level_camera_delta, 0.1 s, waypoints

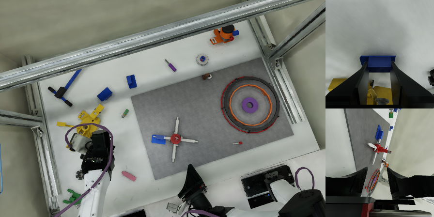R 107 872 -74, -50 40 77, -25 -91 31, 63. L -246 931 -2, -46 86 21, -41 0 -91, 36. Camera 956, 0 98 19, 100 0 0

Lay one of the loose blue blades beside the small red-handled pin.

R501500501500500500501 L501492500501500500464
